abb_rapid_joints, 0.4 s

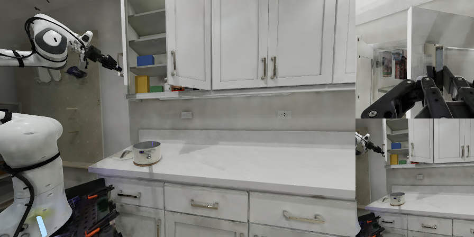R joints 0 -76 23 -143 11 137 10, 305 191 627, 92 9 -38, -10 99 -1, 14. Camera 153 -599 350, 61 79 -5, 79 -61 -2
MoveAbsJ [-0.3,-75.5,22.8,-142.5,11.2,136.9,10.1], vmax, fine, tool0;
g_MoveTo 14.1;

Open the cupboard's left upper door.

MoveAbsJ [-1.3,-82.0,27.0,-138.8,10.8,126.6,16.9], vmax, fine, tool0;
g_MoveTo 0.0;
